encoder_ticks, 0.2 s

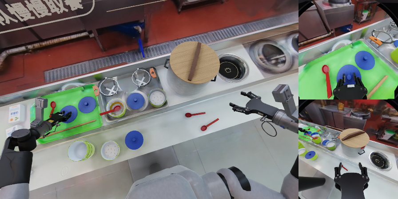R joints -64 46 106 -122 47 59 71, 262 -433 264, 76 30 -57, 38 -92 3, 70. L joints -89 76 102 -81 -69 31 -30, 538 408 32, 56 -32 -76, -50 -87 0, 36. Camera 187 4 845, 32 -11 -94, -31 -95 0
1325,2567,3248,665,2581,2717,2853,70,1038,2914,3209,1126,1260,2399,1704,36

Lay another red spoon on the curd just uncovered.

1325,2567,3248,665,2581,2717,2853,70,1033,2922,3207,1121,1266,2405,1698,36
